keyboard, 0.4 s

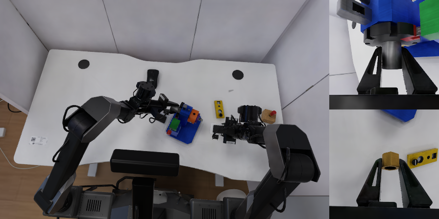R 247 876 265, -35 87 35, 12 -33 94, 24. L 56 854 351, 86 49 14, -30 72 -63, 26. Camera 947, 1 93 38, 100 -1 0

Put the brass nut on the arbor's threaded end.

R> a15 r7 w4 i2 e6 j14 x11 L> x12
